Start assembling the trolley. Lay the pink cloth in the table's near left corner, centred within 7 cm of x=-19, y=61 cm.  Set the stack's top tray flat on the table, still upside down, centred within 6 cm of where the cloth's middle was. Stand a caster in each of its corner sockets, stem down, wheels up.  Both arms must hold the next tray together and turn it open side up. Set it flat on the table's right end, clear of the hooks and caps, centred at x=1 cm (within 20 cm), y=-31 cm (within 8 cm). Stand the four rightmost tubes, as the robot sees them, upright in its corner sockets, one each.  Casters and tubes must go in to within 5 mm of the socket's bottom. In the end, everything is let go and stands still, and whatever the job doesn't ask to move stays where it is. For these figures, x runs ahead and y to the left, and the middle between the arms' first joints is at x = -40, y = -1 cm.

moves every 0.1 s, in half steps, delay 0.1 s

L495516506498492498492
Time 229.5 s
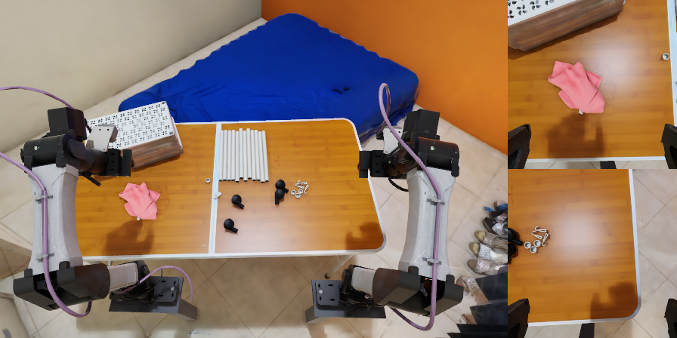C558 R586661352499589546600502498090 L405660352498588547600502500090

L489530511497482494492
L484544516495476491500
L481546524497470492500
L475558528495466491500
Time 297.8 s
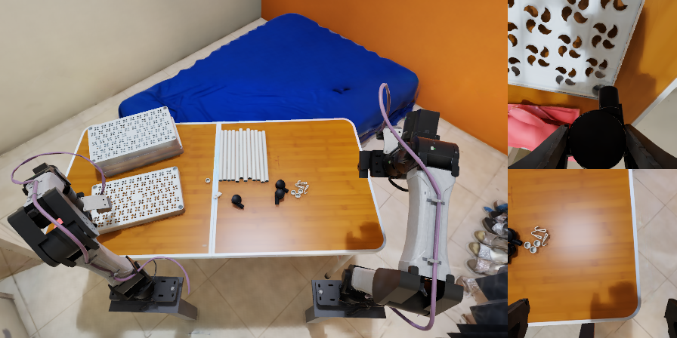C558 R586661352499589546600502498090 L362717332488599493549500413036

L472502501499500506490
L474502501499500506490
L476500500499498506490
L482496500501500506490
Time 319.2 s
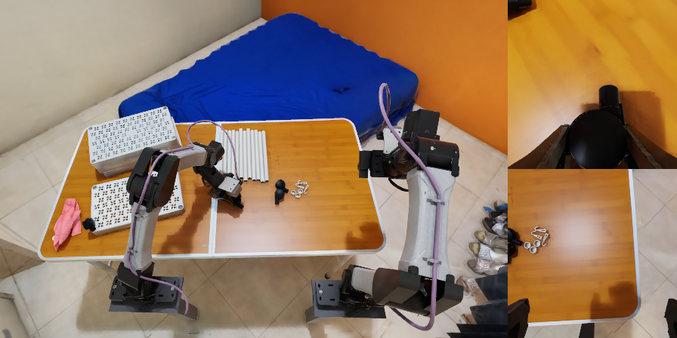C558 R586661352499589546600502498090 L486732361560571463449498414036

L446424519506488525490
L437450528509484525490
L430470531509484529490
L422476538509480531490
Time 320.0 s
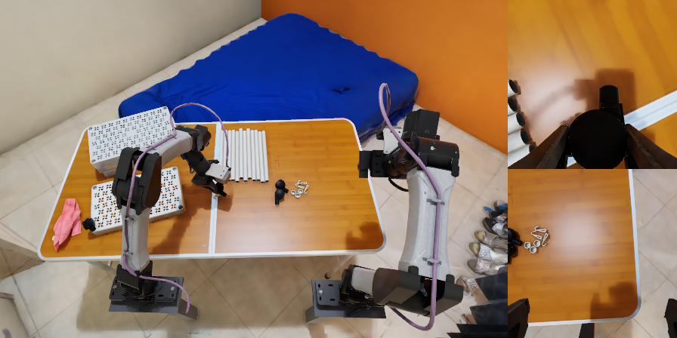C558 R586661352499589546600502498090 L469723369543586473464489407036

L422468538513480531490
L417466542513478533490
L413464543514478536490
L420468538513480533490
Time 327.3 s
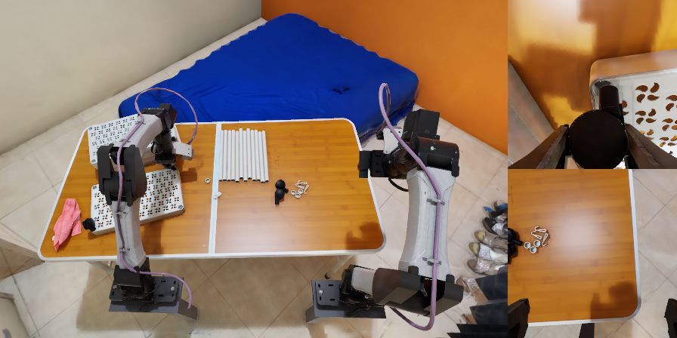C558 R586661352499589546600502498090 L419721394487599499514501401036

L497496508
L498494504
L500492504
L500492504
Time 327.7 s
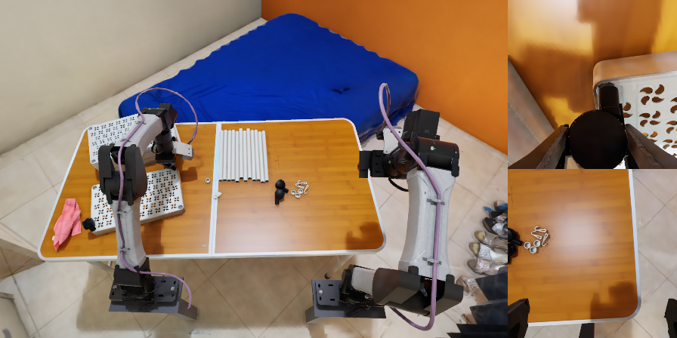C558 R586661352499589546600502498090 L419722395486599499514501401036

L498492504
L498492504
L500492504
L500492504
L500496500
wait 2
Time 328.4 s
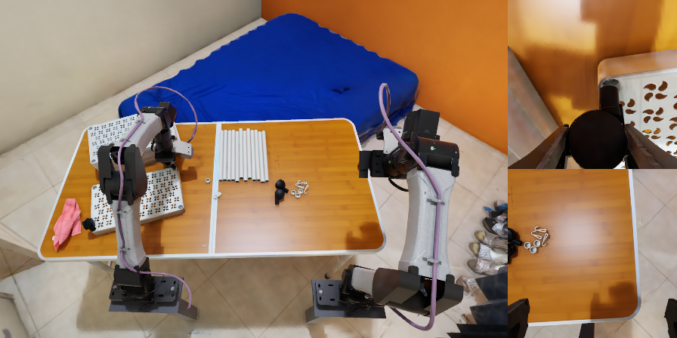C558 R586661352499589546600502498090 L419721396487599500513502401036

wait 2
L500500496
L501500494
L501500494
L501500494
L500498496
L500498496
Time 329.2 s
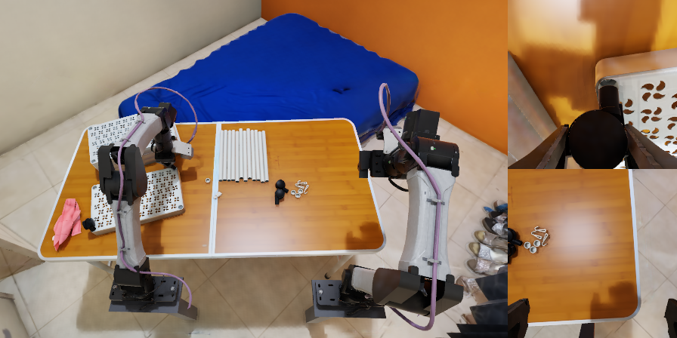C558 R586661352499589546600502498090 L419721395486599499513501401036

hold
L500496500
L500496500
L500496500
L500496500
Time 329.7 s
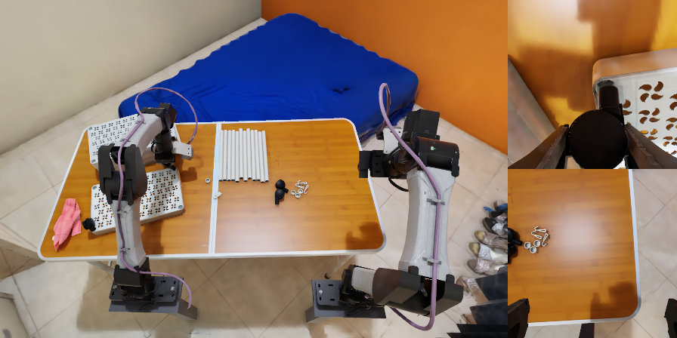C558 R586661352499589546600502498090 L419721395486599499513500401036

L500496500
L500496500
L500496500
L500496500
L500496500
L500496500
L500496500
L500496500
L500496500
L500496500
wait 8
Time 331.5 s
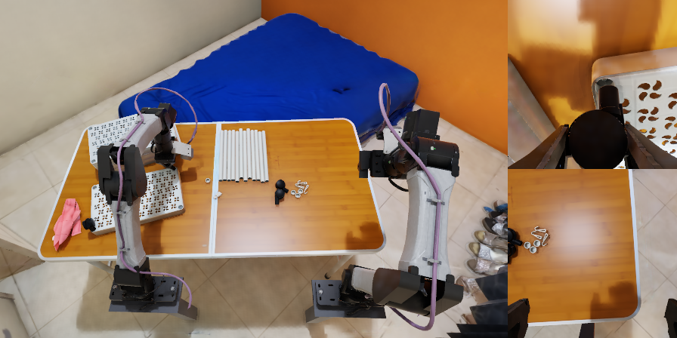C558 R586661352499589546600502498090 L419721394486599499513501401036

hold
L502498504
L502498504
L502498504
L501498506
L501498506
L501498506
L501498506
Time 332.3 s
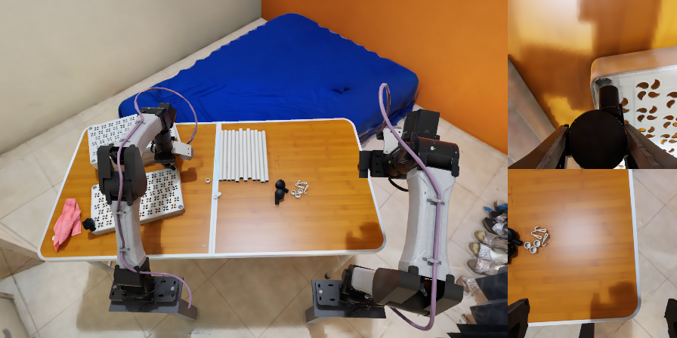C558 R586661352499589546600502498090 L419721395486599499513501401036

L502502504
hold
L500506500
L500506498
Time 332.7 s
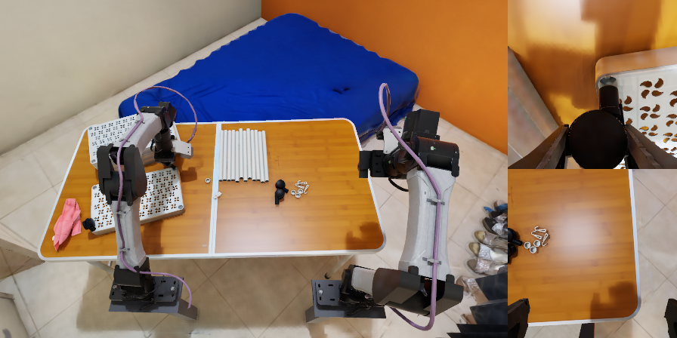C558 R586661352499589546600502498090 L419720395486599500513502401036

L500506498
L500506498
L500506498
L500506500
L500506500
L500506500
L500506498
L500506498
L500504500
L500504498
L500504500
L500504500
L500504500
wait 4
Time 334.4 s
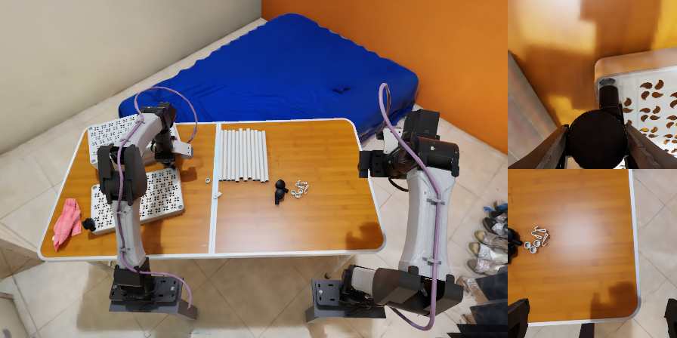C558 R586661352499589546600502498090 L419721395486599499513501401036

hold
L500502500
L502506500
L502506500
L502506500
L502504500
L502504500
L502504500
L500504500
L500504500
L500504498
L500504498
hold
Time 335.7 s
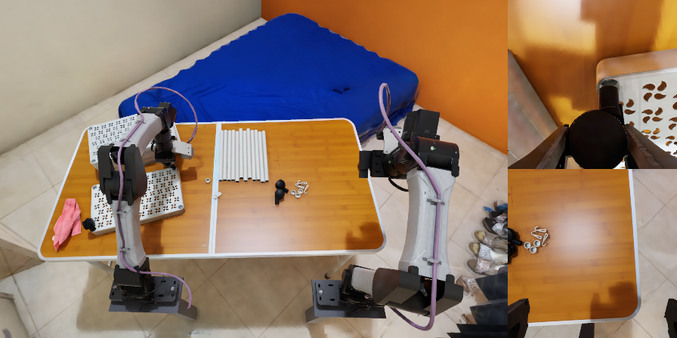C558 R586661352499589546600502498090 L419721395486599500513501401036

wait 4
L500502498
L502504498
hold
hold
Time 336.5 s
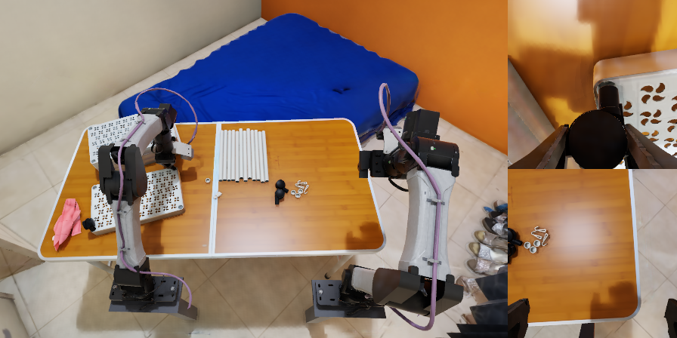C558 R586661352499589546600502498090 L419722395486599499513501401036

hold
hold
L500500500
L502502500
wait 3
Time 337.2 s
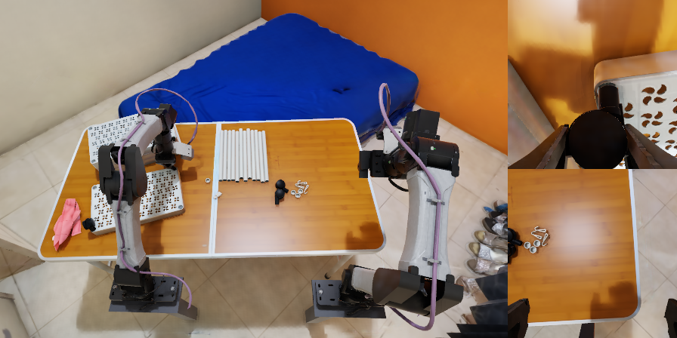C558 R586661352499589546600502498090 L419722395486599499513501401036

hold
L500502498
L498504498
L498504496
L496504496
L495504493
L493506493
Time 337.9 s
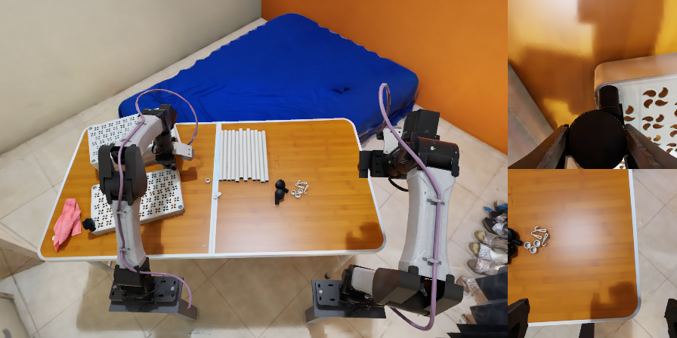C558 R586661352499589546600502498090 L419723395487599499513501401036

L495506493
L497506494
L497506494
L497506494
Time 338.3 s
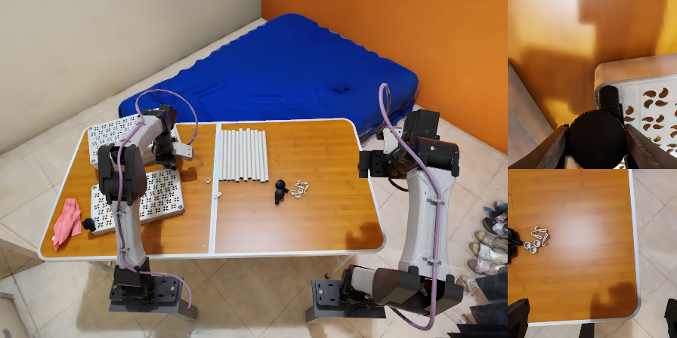C558 R586661352499589546600502498090 L419723395487599500513502401036

L497506494
L497506494
L497506494
L497506494
L491508493496500502490
L485512492496498504490
L485512490494498516490
L483510488493496525490
L487510489490496535490
L485508486490496543490
L485510488487496547490
L487508487487496549490
